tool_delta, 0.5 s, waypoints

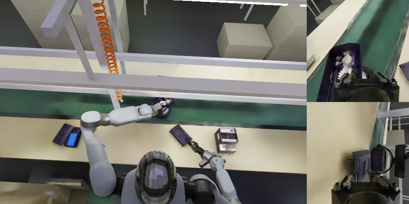R 294 1364 474, -57 38 72, -23 -92 31, 31. L 123 1240 701, 53 67 51, 42 31 -85, 23. Camera 1412, 2 86 52, 100 -2 0

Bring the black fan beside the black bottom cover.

R500537500499500499469 L500499516500500500477
